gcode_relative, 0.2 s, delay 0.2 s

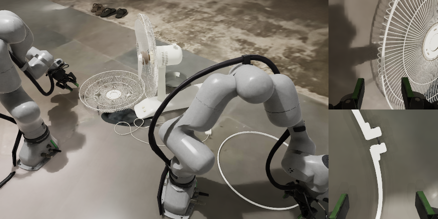R 57 -905 14, -2 1 -100, -82 -57 1, 90. L 432 473 101, 25 -46 -85, 40 -75 53, 54. Camera -518 -479 1008, 70 22 -68, 31 -95 0

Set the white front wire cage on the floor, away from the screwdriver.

T1 G91 G1 X0.0 Y0.0 Z0.0 A0.0 B0.0 C0.0 S90.8
T2 G91 G1 X-0.2 Y0.1 Z-0.3 A0.0 B0.0 C0.0 S54.9
